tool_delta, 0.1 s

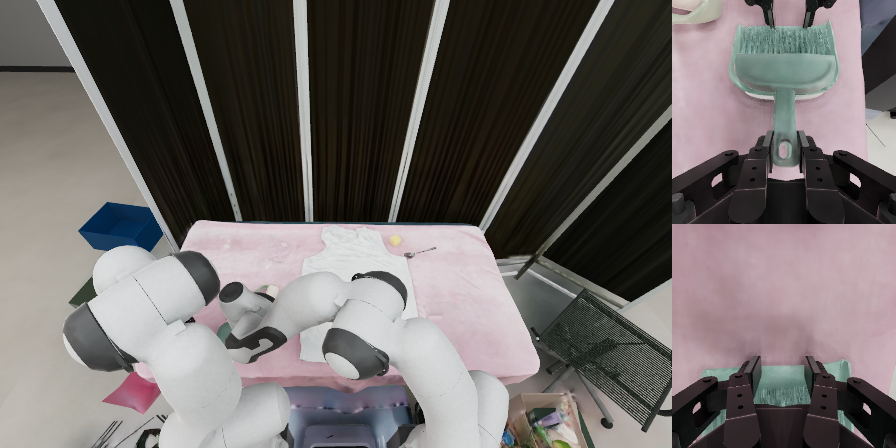R -272 1065 436, 1 100 0, 3 0 -100, 40. L -456 1010 428, 45 89 3, 7 0 -100, 20. Camera 1085, 1 73 69, 100 -1 0

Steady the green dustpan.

R500500509501498500499 L497500503500498500480
